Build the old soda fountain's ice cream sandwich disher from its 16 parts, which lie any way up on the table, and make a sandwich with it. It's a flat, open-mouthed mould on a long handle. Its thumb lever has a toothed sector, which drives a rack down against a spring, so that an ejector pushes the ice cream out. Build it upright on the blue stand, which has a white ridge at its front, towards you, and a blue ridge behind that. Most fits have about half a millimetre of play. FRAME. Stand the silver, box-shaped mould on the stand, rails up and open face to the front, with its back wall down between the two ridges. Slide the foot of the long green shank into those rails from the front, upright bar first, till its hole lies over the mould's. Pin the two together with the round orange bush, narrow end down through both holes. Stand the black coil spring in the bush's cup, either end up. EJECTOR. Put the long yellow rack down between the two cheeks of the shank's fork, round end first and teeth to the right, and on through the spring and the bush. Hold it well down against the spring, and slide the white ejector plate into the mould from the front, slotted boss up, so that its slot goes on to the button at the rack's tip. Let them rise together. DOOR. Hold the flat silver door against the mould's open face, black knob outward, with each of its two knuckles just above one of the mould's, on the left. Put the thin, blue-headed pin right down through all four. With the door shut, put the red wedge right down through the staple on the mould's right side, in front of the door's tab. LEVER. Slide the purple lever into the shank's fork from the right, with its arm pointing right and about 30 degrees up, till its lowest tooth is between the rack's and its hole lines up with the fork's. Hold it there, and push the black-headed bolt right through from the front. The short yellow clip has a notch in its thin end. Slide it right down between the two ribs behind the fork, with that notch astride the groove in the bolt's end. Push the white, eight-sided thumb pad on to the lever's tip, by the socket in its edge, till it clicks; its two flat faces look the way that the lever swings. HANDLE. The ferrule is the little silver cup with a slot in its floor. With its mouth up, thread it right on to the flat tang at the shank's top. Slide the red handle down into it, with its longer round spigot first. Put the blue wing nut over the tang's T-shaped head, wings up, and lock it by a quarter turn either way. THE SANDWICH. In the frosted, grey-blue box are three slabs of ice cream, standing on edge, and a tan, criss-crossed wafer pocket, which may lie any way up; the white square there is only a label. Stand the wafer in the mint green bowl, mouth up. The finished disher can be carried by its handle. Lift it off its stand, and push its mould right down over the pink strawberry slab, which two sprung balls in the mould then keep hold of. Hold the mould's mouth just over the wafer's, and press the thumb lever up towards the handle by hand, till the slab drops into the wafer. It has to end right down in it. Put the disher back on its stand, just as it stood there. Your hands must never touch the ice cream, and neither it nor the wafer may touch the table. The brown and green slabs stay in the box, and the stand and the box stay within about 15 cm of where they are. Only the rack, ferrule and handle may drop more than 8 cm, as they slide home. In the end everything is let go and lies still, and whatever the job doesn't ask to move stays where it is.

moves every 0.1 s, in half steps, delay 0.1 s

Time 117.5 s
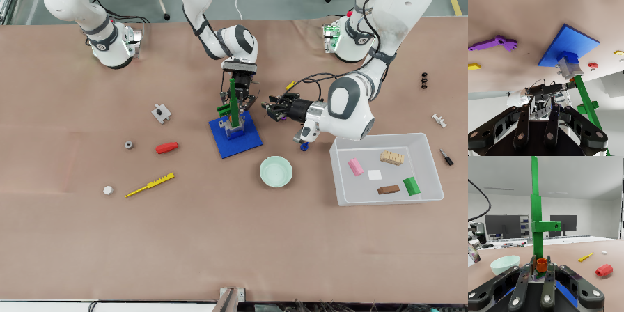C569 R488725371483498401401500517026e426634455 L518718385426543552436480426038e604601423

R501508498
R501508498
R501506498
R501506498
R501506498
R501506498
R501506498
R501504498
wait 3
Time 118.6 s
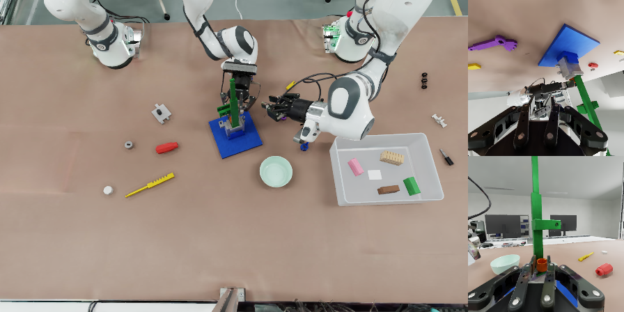C569 R488726371483498401401500517026e427634455 L518718385426543552436480426038e604601423

hold
R501500498502500501514
R500500500500500500514
R500500500500500500514
R500500500500500500508
hold
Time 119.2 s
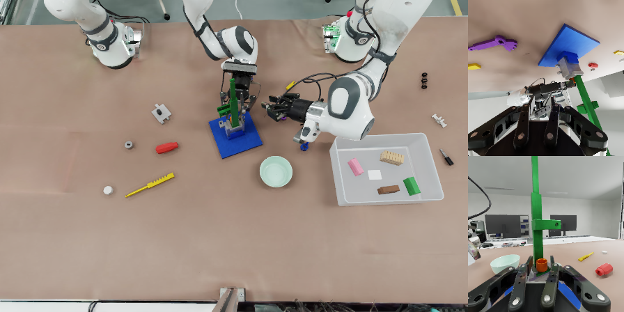C569 R488726371483498401401500517040e427634455 L518718385426543552436480426038e604601423

hold
R502500504 L516502505498502499500
R502500508 L531504507495504497500
R504500521 L567508516490508494500
R507500532 L600512524483514490500
R507500544 L629516534479520485500
R506500550 L644514539477522484500
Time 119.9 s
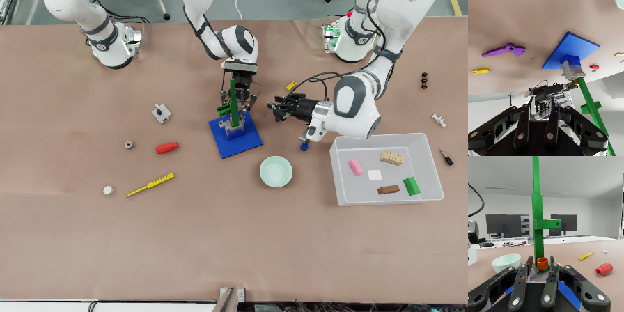C569 R489727374484498401401500516040e427634456 L527720386429548552433478429038e606599426

R502498548 L649512539477524484500
R497498545 L646512540480524483500
R492500533500506500500 L640514538481524484505
R489500526501508498500 L635514538483524485505
R487500518501508498500 L632516536483524485506
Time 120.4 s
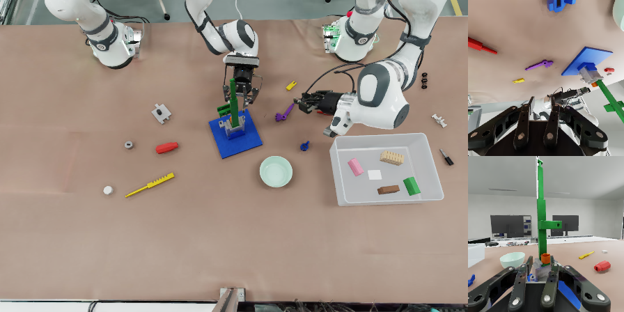C569 R491727379486498401401499514040e427635458 L552722391440560553423477440042e611594434

R487500513501508498500 L632516536486526485500
R487500513500506500500 L635516535486526485500
R486500512500506500500 L639514533486526485500
R486500512502506501500 L641514532486528485500
R486500512500506500500 L646514532488528486500
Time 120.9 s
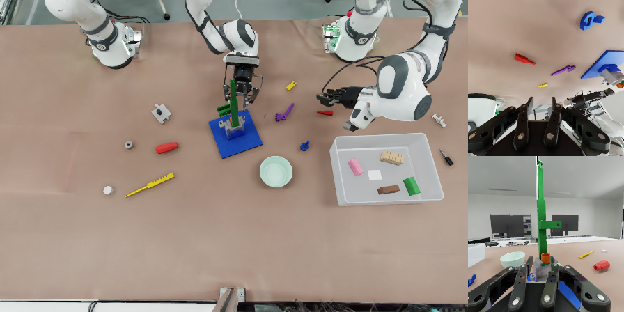C569 R491727380486498401401499514040e427635458 L575726397453568556414480452044e615591440

R486498512500506500500 L648514532489530484500
R486498512500506500500 L650516533490530485500
R487498513500506500500 L655516533490530485505
R487498513500506500500 L656516534492532486505
R487498513500506500500 L664516534492534486506
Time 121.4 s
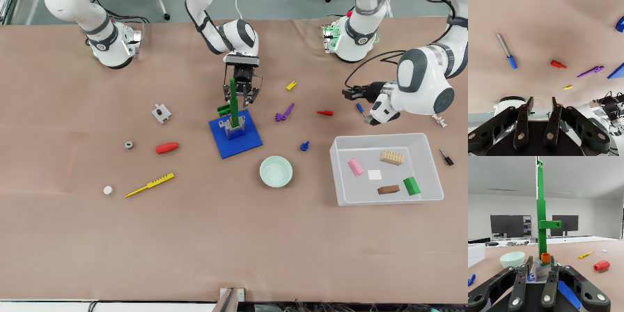C569 R491727380486498401401499514040e428635458 L602728403468574559407486467048e618590444

R487498513500506500500 L671518533493536484500
R487498513500506500500 L680520534495536485500
R488500512503506499500 L685520532495538485500
R493500508 L691522534498540487500
R496498502 L696524534501542487500
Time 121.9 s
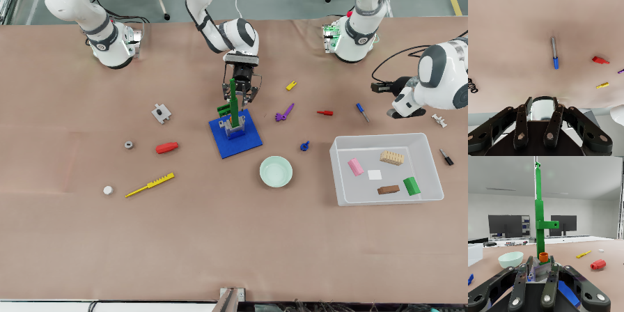C569 R490727381484498401401499516040e428635459 L633731411486576563401493486050e623589445

L692526532503542488500
R498498499 L689530530506540490500
L676532525508538491500
L664534520511536493500
L642530511510532494500
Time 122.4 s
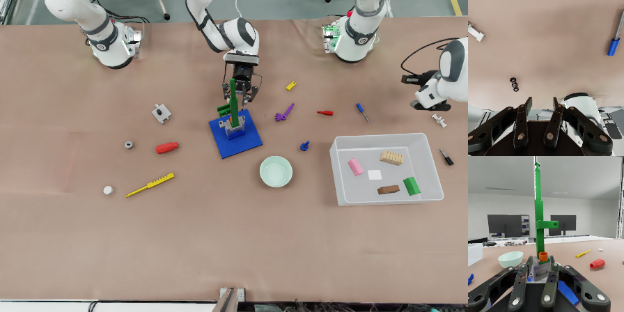C569 R490727381483498401401500517040e428635459 L664734420503575566400499507050e627590444

L625526501510528494500
L604522494509524496500
L587518491508522495500
L574516488506520497500
L567514488505518496500
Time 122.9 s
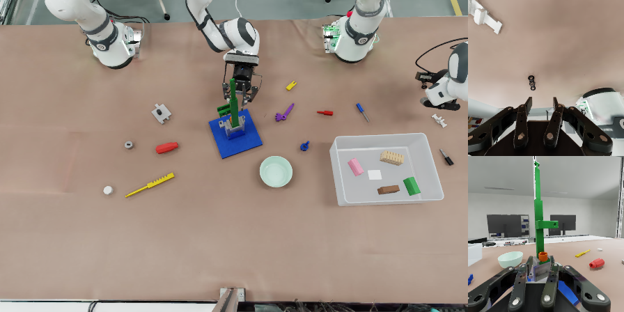C569 R490727381483498401401500517040e428635459 L678736423510572568401499516050e630592440

L559512486505516496500
L555512486505514496500
L548512486504512498500
L544512484504512498500
L541512485502512497500
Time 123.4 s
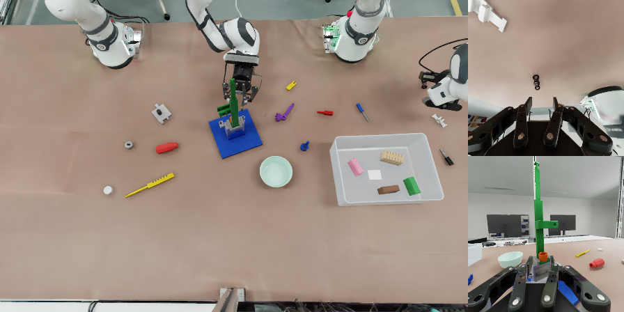C569 R490727381483498401401500517040e428635459 L680736423512572569402499518050e631593438

L540510484502510497500
L539510486502510497500
L539510486502510497500
L539510486502510497500
L539510486502510497500
L539510486502510497500
L531510486504508498500
L520508489503506499500
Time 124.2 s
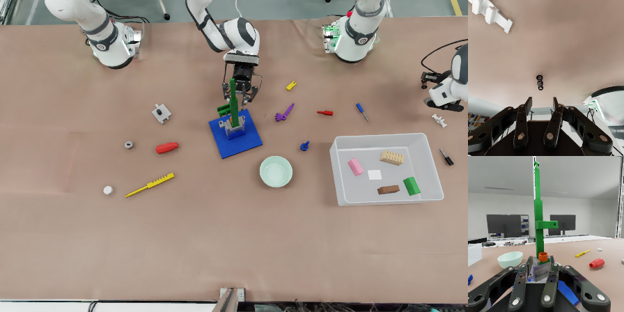C569 R490727381483499402402500517040e427635459 L684737422515571568402500521050e632594437

L510506492
L503504495
hold
hold
L500498496
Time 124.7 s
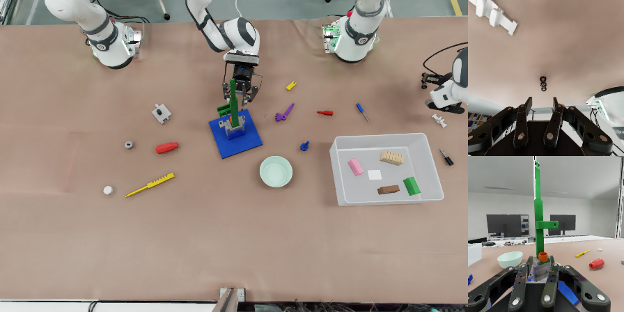C569 R490727381483499402402500517040e427635459 L686738421516571569402500522050e633595435

L500498496
hold
hold
hold
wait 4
L500506504
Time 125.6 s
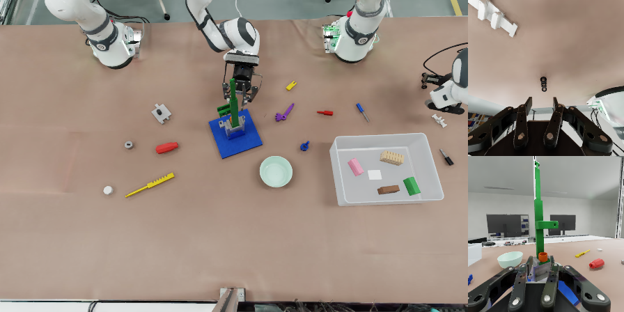C569 R490727381483499402402500517040e427635459 L686738421516571569403500523050e633595435

L501512510
L504528521
L504544533
L503558541
L502562548
L502558543
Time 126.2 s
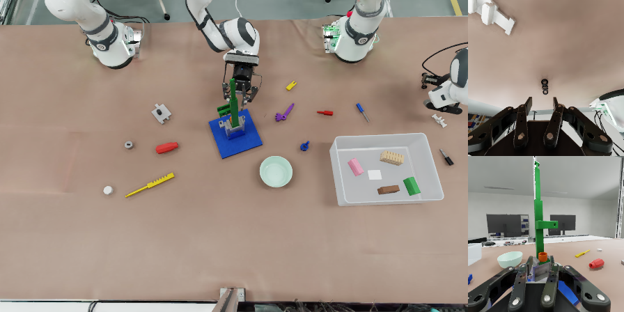C569 R490727381483499402402499517040e427635459 L687744424516571568403499524050e635597432

L501550538
L500540528
L497530521
L497522517
L496514514499498495500
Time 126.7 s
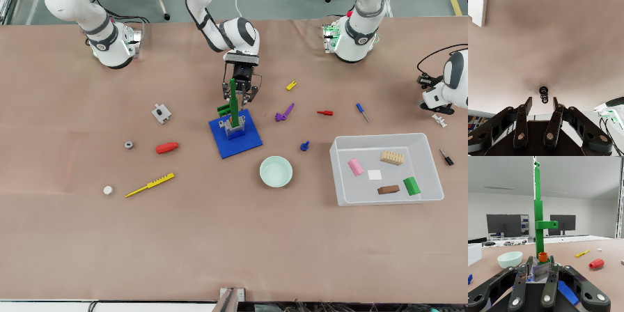C569 R490727381483499402402499517040e427634459 L688751428516571569403498524050e637600428

L497508512499496495500
L497506512499496495500
L496504511499496495500
L496504511499496495500
L496504511499496495500
L495504513499496495500
L495504513
L496502511
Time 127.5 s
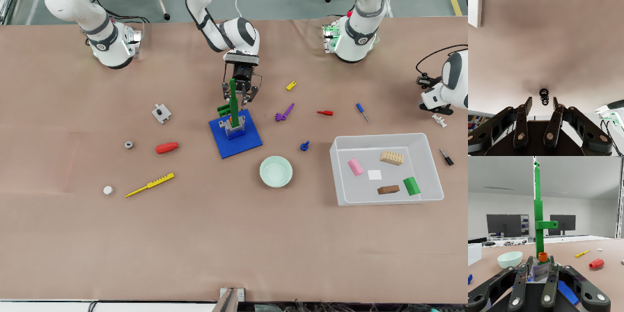C569 R490727381483499402402499517040e427634459 L688752428516571569403499524050e637600427

L497502510
L497502510
L495502509
L495502509
L495502509
L495502509
L496500507
L495498504
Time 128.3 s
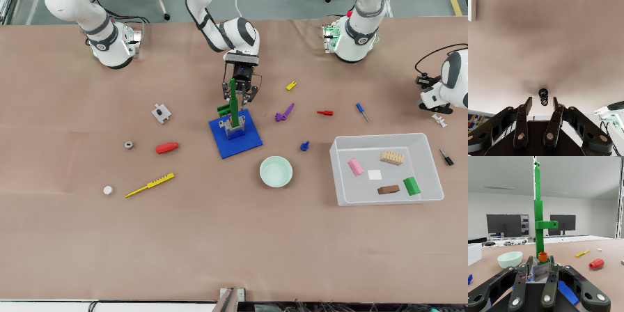C569 R490727381483499402402499517040e427634459 L688752429516571569403500523050e637600427

hold
L498496499
L499496497
L499496497
L498496496
L498496496
L498496496
L497496498
L497496498
L498498499
L498500499
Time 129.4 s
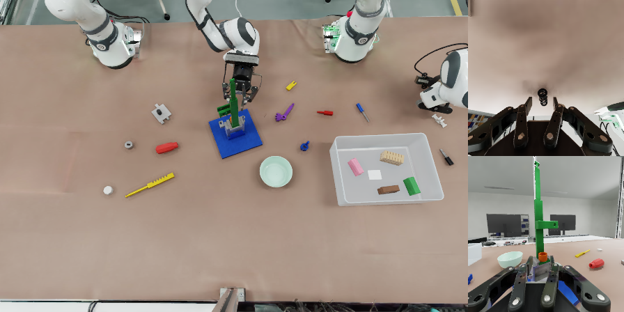C569 R490727381483499402402499517040e427634459 L688752430516571569403501523050e637600427

L498502499
L498504499
hold
L499504502
L499504502500500500460
L500502500500500500460
L500502500500500500460
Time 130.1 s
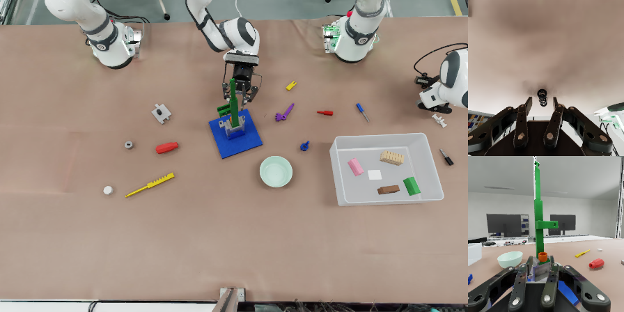C569 R490727381483499402402499517040e427634459 L688753430516571568403501523035e637601427

L500502500502500501466
L500502500502500501481
L500502500502500501481
L500502500502500501481
hold
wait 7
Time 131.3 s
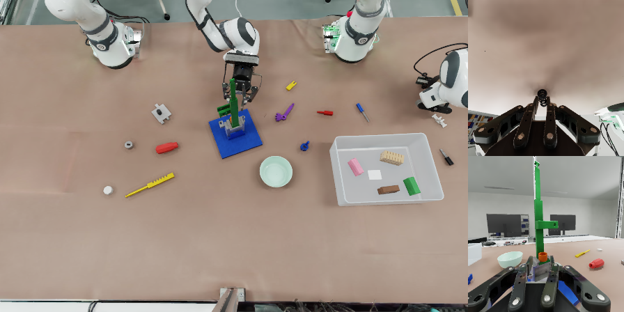C569 R490727381483499402401499517040e427634459 L688753430517571569403501523019e637600427

R499498506 L500496500
R499496513 L500490500
R498492538 L492472498
R497488561499500502500 L487456495
R493480586 L458440485
R489474602 L429428475
R489472602 L383422462493498500490
R486472594 L347424456493498500490
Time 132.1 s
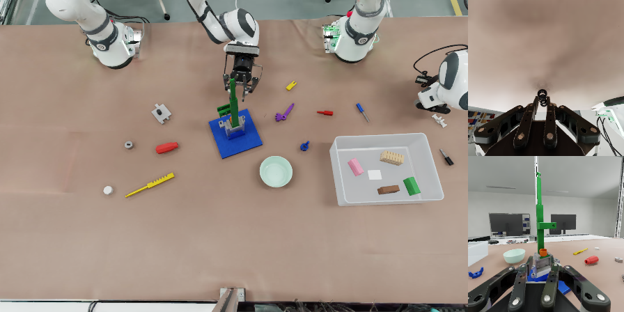C569 R491725395484500401401499516040e427633463 L682748427517568571403500524019e633598429

R485476573496504500500 L319426461491496499490
R484480555496504500500 L307428465491496499490
R483486537496504500500 L311430470491496499490
R482488527497506498500 L320432475493496500490
R483490518497506498500 L328434477493496500490
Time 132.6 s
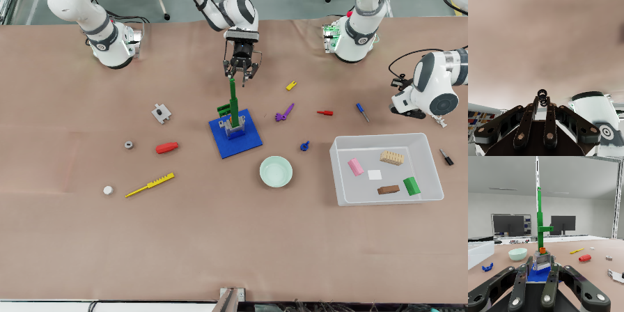C569 R491723405485499401401499515040e427631468 L649739418518569570403500525019e623593436

R485490514497506498500 L331436480493496500490
R486492512496506500500 L334438479491496492490
R485492510496506500500 L331438475489498487490
R487492511 L328436469479500469490
R487492511 L323436466471504455490
